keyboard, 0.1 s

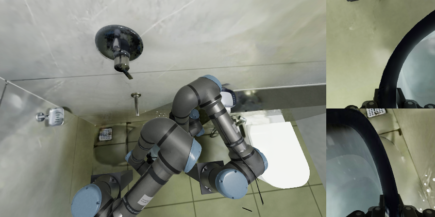R 91 1156 261, -55 83 -7, 8 14 99, 18. L 28 1157 -54, -1 100 -8, 4 8 100, 28. Camera 1489, 4 94 33, 100 -5 0

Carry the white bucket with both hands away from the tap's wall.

R> a9 s17 q3 x18 L> d7 s17 q3 x27
